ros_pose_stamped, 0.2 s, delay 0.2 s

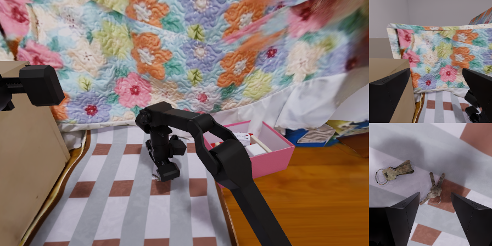R 375 41 35, 0 0 -100, -93 -38 0, 51. L 246 271 445, 100 9 4, 9 -100 -1, 86. Camera -121 -22 569, 84 -2 -55, -3 -100 0
right_pose: {position: {x: 0.3754, y: 0.0413, z: 0.0350}, orientation: {x: 0.830, y: -0.558, z: -0.001, w: 0.001}}
right_gripper: {position: 0.0514}
left_pose: {position: {x: 0.2463, y: 0.2708, z: 0.4451}, orientation: {x: -0.694, y: -0.029, z: -0.719, w: 0.036}}
left_gripper: {position: 0.0860}

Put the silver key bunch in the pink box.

right_pose: {position: {x: 0.3749, y: 0.0429, z: 0.0314}, orientation: {x: 0.832, y: -0.556, z: -0.001, w: 0.001}}
right_gripper: {position: 0.0519}
left_pose: {position: {x: 0.2501, y: 0.2706, z: 0.4424}, orientation: {x: -0.700, y: -0.030, z: -0.713, w: 0.033}}
